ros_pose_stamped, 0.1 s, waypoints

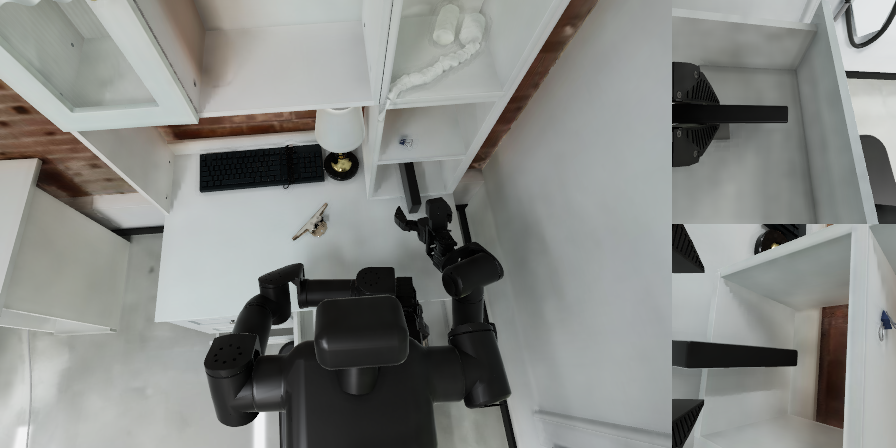R 483 -236 131, 81 12 -57, 14 -99 -1, 108. L 100 -219 -22, -31 -32 -89, 1 94 -34, 16. Camera 15 25 1199, 37 -1 -93, -7 -100 -2
right_pose: {position: {x: 0.4832, y: -0.2363, z: 0.1305}, orientation: {x: -0.885, y: -0.061, z: -0.460, w: 0.038}}
right_gripper: {position: 0.1078}
left_pose: {position: {x: 0.0999, y: -0.2191, z: -0.0218}, orientation: {x: -0.034, y: -0.973, z: 0.171, w: 0.154}}
left_gripper: {position: 0.0164}

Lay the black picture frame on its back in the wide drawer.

left_pose: {position: {x: 0.0986, y: -0.2190, z: -0.0235}, orientation: {x: -0.034, y: -0.973, z: 0.170, w: 0.155}}
left_gripper: {position: 0.0011}
